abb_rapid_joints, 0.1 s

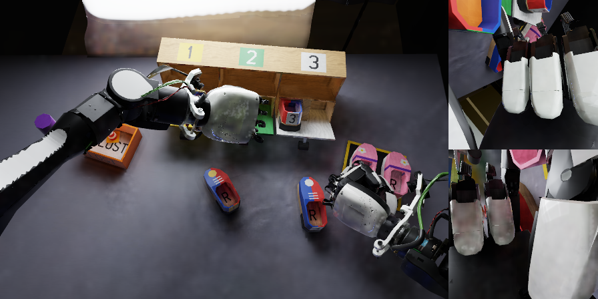R joints -69 -55 50 -2 50 -142, 416 -227 46, 51 -17 -84, -32 -95 0, 38, tips 39 103 69, 43 40 74, 22 73 5, 37 71 -9, 48 71 -25. L joints 16 -74 87 104 -50 17, 508 48 113, -7 0 -100, -9 -100 0, 37, tips 44 -103 71, 44 -39 74, 22 -72 11, 34 -72 -3, 47 -70 -18. Camera 173 51 726, 40 1 -92, 2 -100 0
T_ROB_R: MoveAbsJ [-69.3,-54.8,49.8,-2.0,49.6,-142.3], vmax, fine, tool0;
T_ROB_R: g_MoveTo 38.4;
T_ROB_R: Set_thumb [39.3,103.0,68.7];
T_ROB_R: Set_index [42.9,39.8,74.0];
T_ROB_R: Set_middle [22.1,73.4,4.7];
T_ROB_R: Set_ring [36.9,71.4,-8.9];
T_ROB_R: Set_little [48.3,70.6,-25.5];
T_ROB_L: MoveAbsJ [16.2,-74.5,86.8,103.7,-49.6,17.4], vmax, fine, tool0;
T_ROB_L: g_MoveTo 37.2;
T_ROB_L: Set_thumb [44.4,-102.7,71.1];
T_ROB_L: Set_index [44.0,-39.2,74.0];
T_ROB_L: Set_middle [21.9,-72.2,10.8];
T_ROB_L: Set_ring [34.3,-71.6,-3.3];
T_ROB_L: Set_little [47.0,-70.1,-18.3];

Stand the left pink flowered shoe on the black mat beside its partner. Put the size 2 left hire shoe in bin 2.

T_ROB_R: MoveAbsJ [-69.6,-55.5,50.5,-2.2,49.7,-142.0], vmax, fine, tool0;
T_ROB_R: g_MoveTo 20.5;
T_ROB_R: Set_ring [36.8,71.4,-9.0];
T_ROB_L: MoveAbsJ [17.3,-77.3,91.3,102.0,-51.1,19.2], vmax, fine, tool0;
T_ROB_L: g_MoveTo 19.5;
T_ROB_L: Set_thumb [44.4,-102.8,71.1];
T_ROB_L: Set_index [44.0,-39.1,74.0];
